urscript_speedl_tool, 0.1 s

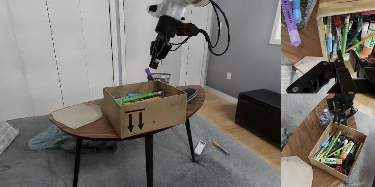R 44 128 709, -35 93 -12, 32 0 -95, 20. Camera 309, -1 32 95, 100 4 0

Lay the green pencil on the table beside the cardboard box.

speedl(in_tool([-0.011, 0.017, 0.040, -0.09, 0.18, -0.01]), a=5)
rq_move(196)
